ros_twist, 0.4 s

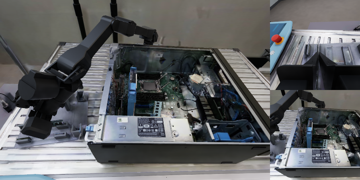R 665 -41 56, 64 -40 -65, -65 -74 -19, 1. Camera 668 330 471, -57 -34 -75, -56 82 6

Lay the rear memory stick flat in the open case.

twist: {linear: {x: 0.002, y: 0.002, z: 0.001}, angular: {x: -0.10, y: 0.03, z: 0.11}}
gripper: {position: 0.000}
